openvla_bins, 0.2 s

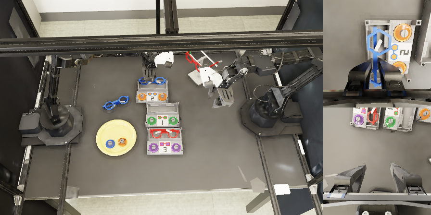R 198 -29 1125, -34 54 77, -15 -84 52, 51. L -44 -138 1376, 17 52 84, 0 85 -52, 7. Camera 1175, 0 -52 -86

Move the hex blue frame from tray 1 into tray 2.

128 128 128 128 128 128 207 127 130 131 128 128 128 0
